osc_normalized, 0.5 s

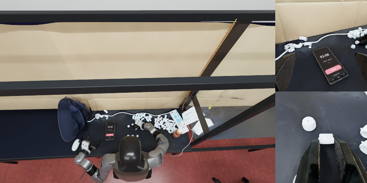R 317 -9 11, 30 79 -53, 93 -36 -1, 18. L 168 273 184, 89 -38 -23, -39 -92 4, 82. Camera -81 -13 1233, 53 -3 -85, -1 -100 2

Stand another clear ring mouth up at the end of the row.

[-0.019, -0.035, 0.053, -0.063, -0.010, 0.030, 0.91, 0.000, 0.000, 0.000, 0.000, 0.000, 0.000, -1.00]
